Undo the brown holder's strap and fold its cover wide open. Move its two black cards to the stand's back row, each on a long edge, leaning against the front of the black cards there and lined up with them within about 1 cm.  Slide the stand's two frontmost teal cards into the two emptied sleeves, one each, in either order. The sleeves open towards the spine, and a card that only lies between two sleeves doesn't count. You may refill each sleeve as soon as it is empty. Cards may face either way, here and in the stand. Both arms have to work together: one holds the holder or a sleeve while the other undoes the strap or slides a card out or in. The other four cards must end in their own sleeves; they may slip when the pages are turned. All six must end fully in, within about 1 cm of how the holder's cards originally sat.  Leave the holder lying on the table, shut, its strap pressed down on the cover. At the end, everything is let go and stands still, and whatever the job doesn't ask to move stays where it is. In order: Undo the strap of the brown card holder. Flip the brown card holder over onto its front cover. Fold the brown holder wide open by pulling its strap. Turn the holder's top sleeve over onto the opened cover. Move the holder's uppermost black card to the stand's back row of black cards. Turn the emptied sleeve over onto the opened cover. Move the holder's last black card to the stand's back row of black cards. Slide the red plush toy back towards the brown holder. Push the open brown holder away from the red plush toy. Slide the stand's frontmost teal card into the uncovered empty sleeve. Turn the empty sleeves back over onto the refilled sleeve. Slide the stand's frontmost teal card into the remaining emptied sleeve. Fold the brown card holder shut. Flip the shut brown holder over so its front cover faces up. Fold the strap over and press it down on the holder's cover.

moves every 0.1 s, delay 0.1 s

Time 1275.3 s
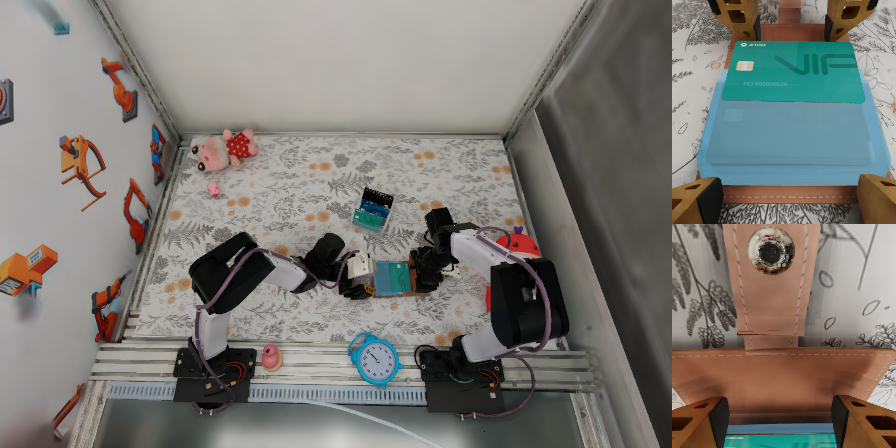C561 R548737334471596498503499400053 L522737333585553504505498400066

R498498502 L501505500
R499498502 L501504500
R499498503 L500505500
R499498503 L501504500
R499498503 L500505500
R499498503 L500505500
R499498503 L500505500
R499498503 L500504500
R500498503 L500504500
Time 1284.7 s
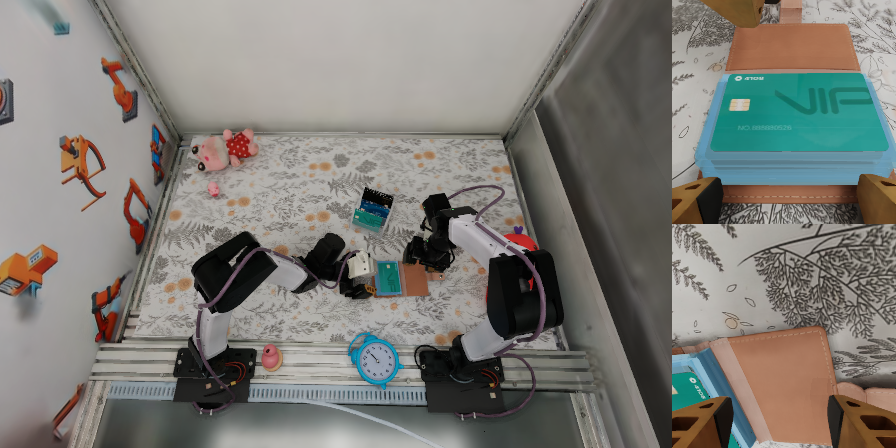C561 R552733342479598498597520485049 L523738334585552504505499400066

R510503505504487498500
R509502503502493498500
R508501503502496498500
R508501503
R508501503
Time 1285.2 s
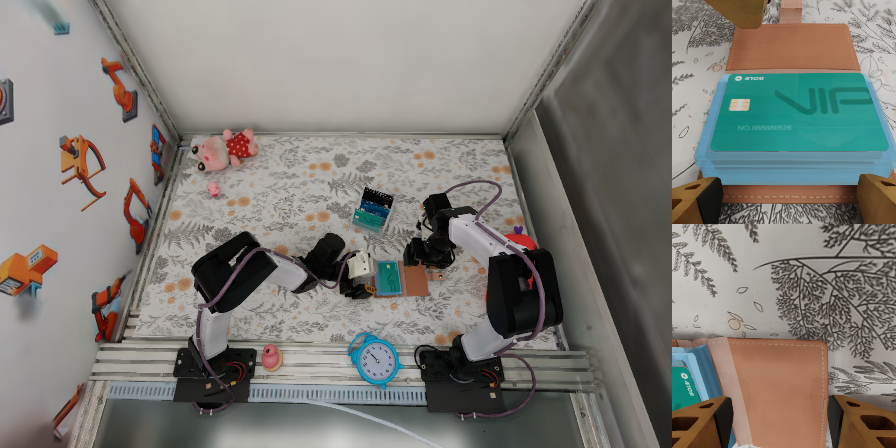C561 R552733342480598498598520495049 L523738334585552504505499400066

R507501503
R507501503
R507501503
R507501503
R507501503
R506501502
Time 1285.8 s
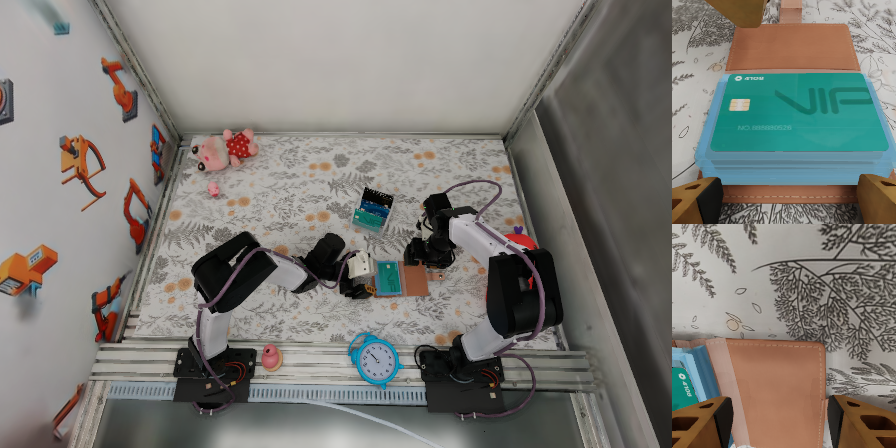C561 R553733343481598499598519496049 L523738334585552504505499400066

R504501502
R502500501
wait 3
R502503501
R502506502
R502509503
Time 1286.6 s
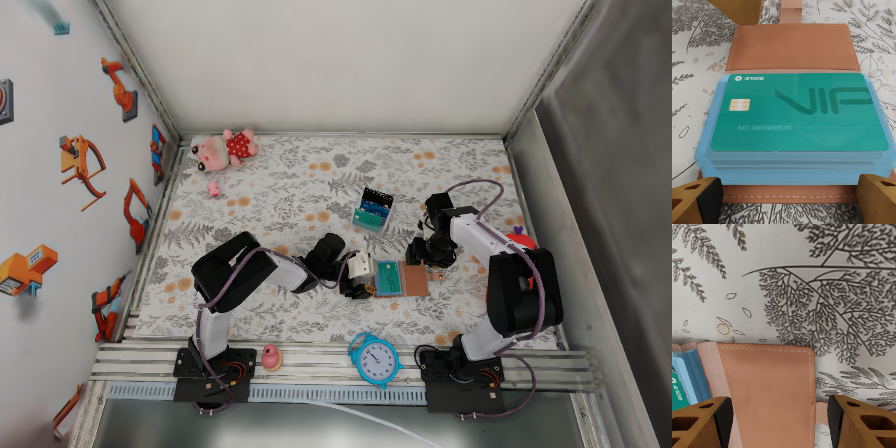C561 R554734343482598499598518497049 L523738334585552504505499400066

R501510502
R501508501
R501507499
R501507497
R501508496
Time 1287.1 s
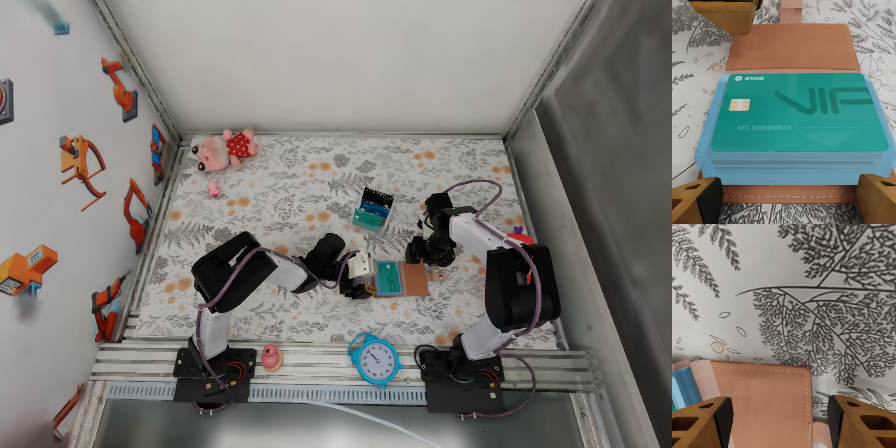C561 R554735345482598501598518497049 L523738334585552504505499400066

R501509495
R501510493
R501511492
R502510491
R502509491
